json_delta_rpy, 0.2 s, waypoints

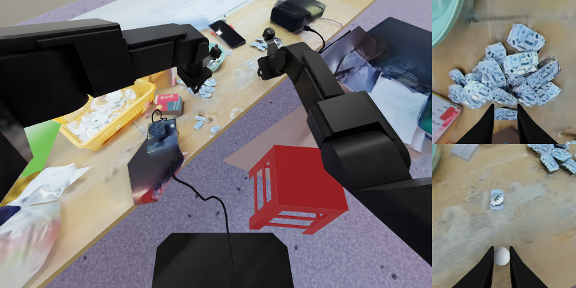R 772 -137 14, 57 25 -79, 38 -92 -2, 18. L 688 100 24, 11 11 -99, -71 -69 -16, 26. Base. Camera 219 24 479, 49 0 -87, 0 -100 0

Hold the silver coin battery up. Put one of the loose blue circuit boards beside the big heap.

{"right": {"position": {"x": 1.6, "y": -3.1, "z": -0.1}, "rotation": {"roll": -0.6, "pitch": -0.2, "yaw": 0.3}, "grip": 0.00}, "left": {"position": {"x": -0.2, "y": 0.1, "z": -1.2}, "rotation": {"roll": 0.0, "pitch": 0.1, "yaw": 0.1}, "grip": 0.20}}
